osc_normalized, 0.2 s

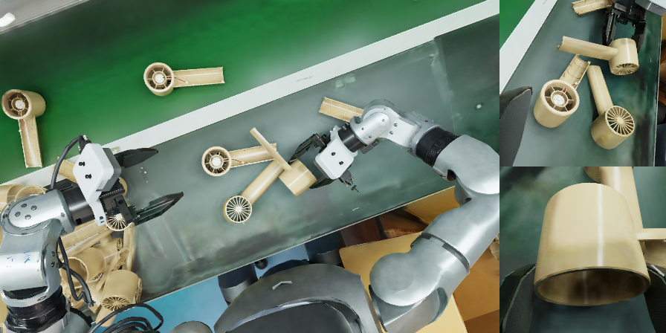R 173 -107 47, -29 79 -54, 93 37 3, 58. L 250 114 208, 4 -88 -48, -88 -26 40, 80. Camera 222 -10 699, -1 0 -100, -33 -94 0

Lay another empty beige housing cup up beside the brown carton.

[0.002, 0.004, 0.057, 0.000, 0.000, 0.000, 0.10, 0.000, 0.000, 0.000, 0.000, 0.000, 0.000, -0.96]
